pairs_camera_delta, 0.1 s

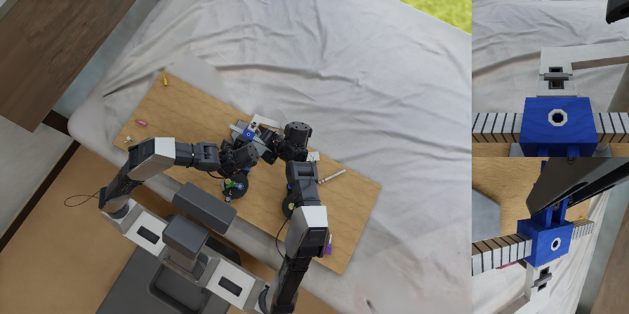R 95 -89 932, -42 -51 75, -70 -35 -63, 34. L 30 -51 979, 33 -45 83, 89 45 -11, 22. Camera 1229, 0 -23 -97

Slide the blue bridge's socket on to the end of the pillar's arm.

R: position x=+0 y=+0 z=+0 rotation rx=+0.0 ry=+0.1 rz=+0.1 grip=-1 | L: position x=+2 y=-4 z=+1 rotation rx=+0.1 ry=+0.1 rz=-0.2 grip=-22
